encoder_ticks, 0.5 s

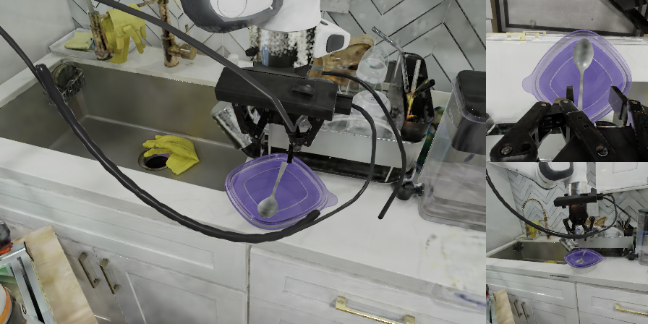R joints -25 -10 9 -121 1 112 -51, 489 -133 414, -1 -2 -100, -57 82 -1, 47. Camera 171 -470 813, 44 59 -67, 80 -60 0
1764,1934,2155,669,2064,3327,1463,47

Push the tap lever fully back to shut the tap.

1762,1921,2147,671,2072,3314,1449,47
